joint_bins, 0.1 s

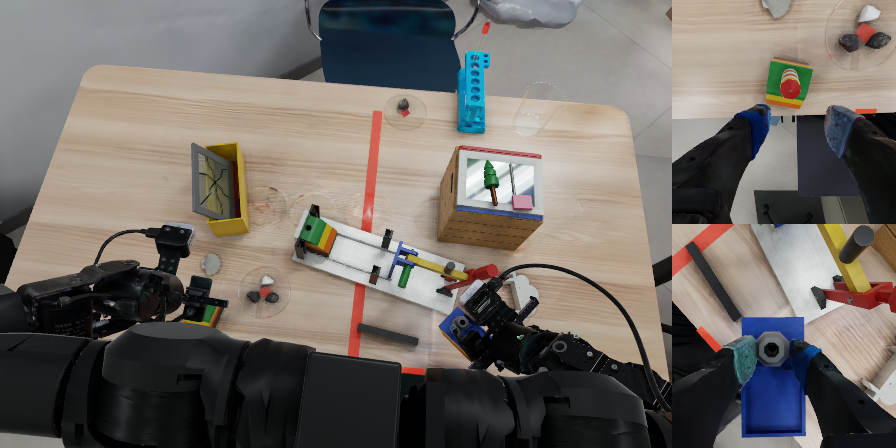R joints -3 79 -57 117 42 -4 -12, 161 -152 116, 36 44 -82, 77 -64 -1, 22. L joints -21 -96 72 124 -89 27 24, 145 273 142, 23 0 -97, -4 -100 -1, 38. Camera -6 22 863, 38 5 -92, 13 -99 0

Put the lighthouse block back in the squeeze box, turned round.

128 128 128 128 128 128 128 0 128 128 128 128 128 127 127 106
